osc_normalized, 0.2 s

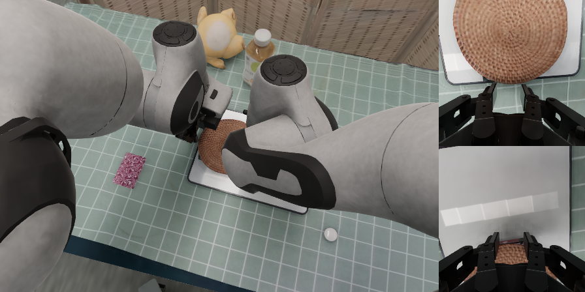R 512 0 44, -1 -1 -100, -99 11 1, 34. L 531 165 44, -1 -5 -100, -99 10 1, 34. Camera 192 3 785, 39 12 -91, 29 -96 0

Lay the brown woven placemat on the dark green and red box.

[-0.004, -0.010, -0.009, 0.000, 0.000, 0.000, 0.19, 0.003, 0.011, -0.009, 0.000, 0.000, 0.000, 0.20]
